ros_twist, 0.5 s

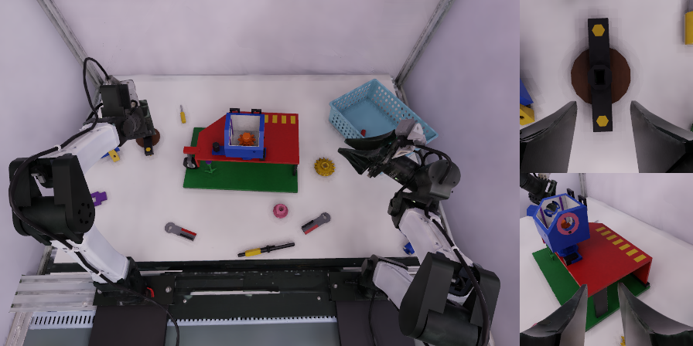R 290 -236 251, 61 79 12, 79 -61 -1, 29. L 460 340 96, 70 15 -70, 21 -98 0, 49. Camera -89 -10 837, 47 -2 -88, -2 -100 1

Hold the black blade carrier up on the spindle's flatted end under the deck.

right_twist: {linear: {x: -0.001, y: 0.000, z: -0.002}, angular: {x: 0.00, y: 0.01, z: 0.00}}
right_gripper: {position: 0.029}
left_twist: {linear: {x: 0.001, y: 0.000, z: -0.001}, angular: {x: 0.00, y: 0.00, z: 0.00}}
left_gripper: {position: 0.048}
